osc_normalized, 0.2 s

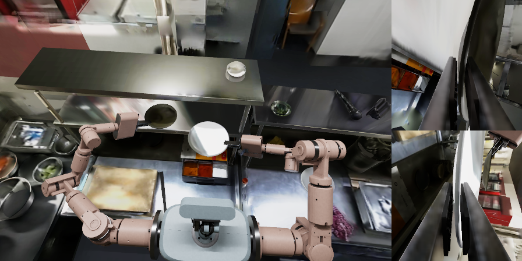R 468 -107 491, 26 92 -29, 9 28 96, 6. L 564 332 520, 55 -67 -50, 37 -35 86, 6. Camera -116 21 1449, 57 4 -82, 6 -100 -1

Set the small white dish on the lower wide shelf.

[0.305, 0.061, 0.052, -0.012, 0.008, -0.269, 1.00, 0.166, -0.056, -0.051, -0.004, -0.002, 0.126, 1.00]
